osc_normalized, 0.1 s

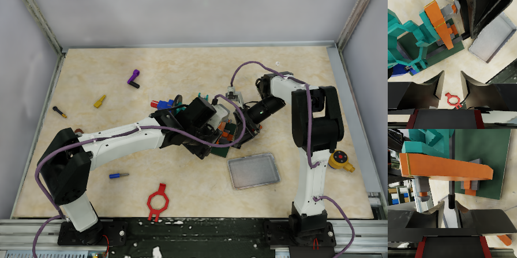R 283 -135 57, -32 78 -54, 66 -23 -72, 29. L 244 -27 97, 33 -42 -85, -72 -69 6, 43. Camera -167 -35 953, 49 4 -87, 1 -100 -4

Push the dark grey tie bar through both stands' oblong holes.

[0.004, -0.015, 0.015, -0.004, 0.006, -0.005, 0.34, 0.000, 0.000, 0.000, 0.000, 0.000, 0.000, -0.02]
